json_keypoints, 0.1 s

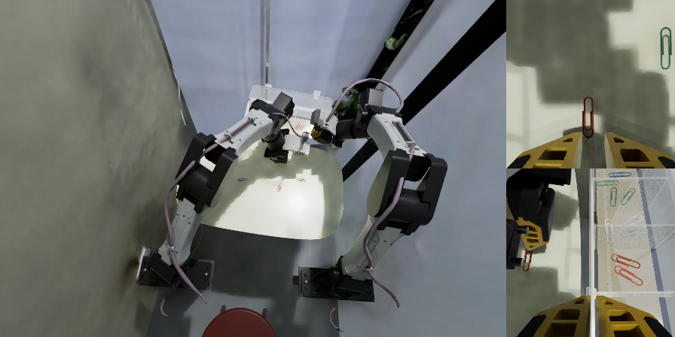R 440 -159 93, 23 70 -67, 97 -15 18, 2. L 381 -73 31, -8 -40 -91, -99 15 2, 14. Camera 8 16 817, 38 2 -92, 7 -100 1
{"right": {"points": [412.1, -243.3, 173.6, 429.4, -157.5, 90.8, 451.0, -160.9, 94.8]}, "left": {"points": [391.4, -24.4, 140.3, 364.6, -70.5, 31.4, 398.1, -75.5, 30.6]}}

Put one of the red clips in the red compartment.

{"right": {"points": [412.1, -243.3, 173.7, 430.5, -157.7, 91.1, 449.9, -160.7, 94.7]}, "left": {"points": [391.9, -24.8, 142.0, 365.8, -71.3, 33.2, 399.4, -76.5, 32.7]}}
